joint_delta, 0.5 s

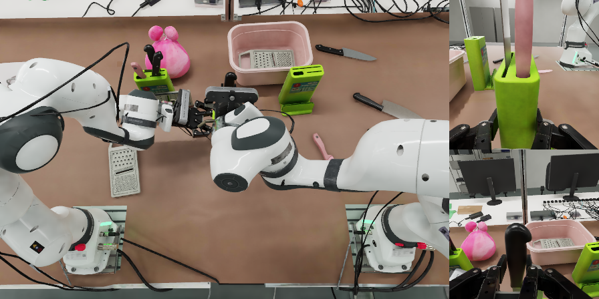R joints -77 -10 147 -117 -73 121 120, 375 19 347, 89 0 -45, -2 -100 -5, 29. L joints -38 20 2 -136 -114 122 156, 362 57 134, -3 -94 -34, -100 3 0, 49. Camera -45 29 1035, 32 1 -95, -1 -100 -1

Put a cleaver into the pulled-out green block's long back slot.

R547465439455475555591471 L500500500500500500500460
